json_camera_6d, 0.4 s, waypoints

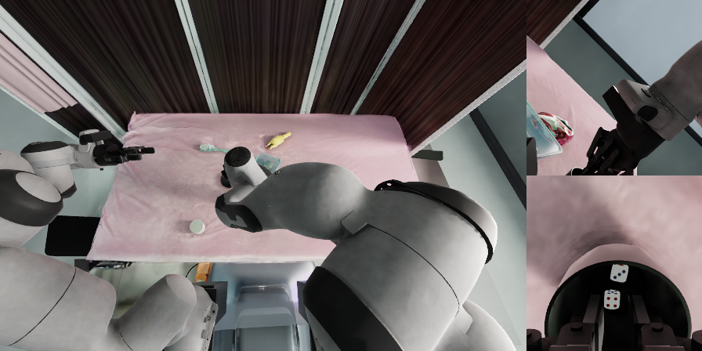R -66 88 840, 0 42 91, 83 -51 23, 14. L -404 -76 712, 100 -5 1, 3 34 -94, 85. Camera 877, 0 -42 -91
{"right": {"position": [-0.066, 0.088, 0.840], "rotation": [-0.558, -0.752, 0.351, 0.830, -0.507, 0.235], "gripper": 0.014}, "left": {"position": [-0.404, -0.076, 0.712], "rotation": [-0.039, -0.938, -0.344, 0.028, 0.343, -0.939], "gripper": 0.085}}

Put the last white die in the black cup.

{"right": {"position": [-0.083, 0.050, 0.803], "rotation": [-0.566, -0.747, 0.349, 0.825, -0.513, 0.237], "gripper": 0.024}, "left": {"position": [-0.404, -0.076, 0.712], "rotation": [-0.039, -0.938, -0.343, 0.028, 0.342, -0.939], "gripper": 0.085}}
